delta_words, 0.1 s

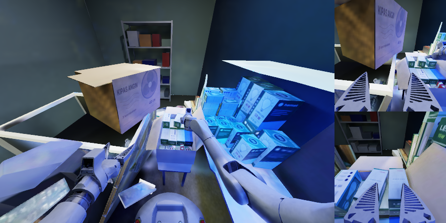R 175 585 701, 10 57 81, 99 0 -13, 70. L -233 430 300, 0 35 94, 100 2 -1, 119. Base. Camera 716, 0 58 81, 100 0 0

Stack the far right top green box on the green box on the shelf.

R right 9 down 2 away 15 open 2 L right 0 B500500500
